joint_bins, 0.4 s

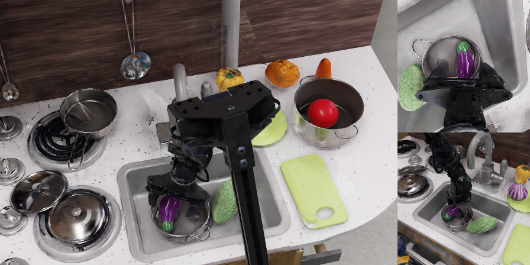R joints 8 26 35 34 20 0, 295 65 38, 14 18 -97, 39 89 22, 50. Camera -276 138 937, 61 -12 -78, -20 -98 0

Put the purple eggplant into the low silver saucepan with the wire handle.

126 131 129 135 126 120 193
